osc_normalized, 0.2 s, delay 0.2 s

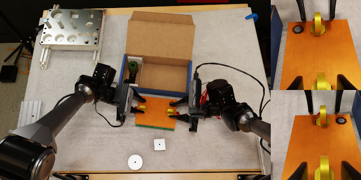R 242 -47 80, 11 86 -49, 99 -12 1, 35. L 260 63 84, -12 -78 -61, -99 16 0, 34. Camera 11 33 853, 37 6 -93, 0 -100 -7

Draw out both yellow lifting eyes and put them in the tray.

[0.003, 0.014, -0.009, 0.000, 0.000, 0.000, 0.31, -0.004, -0.013, -0.011, 0.000, 0.000, 0.000, 0.31]
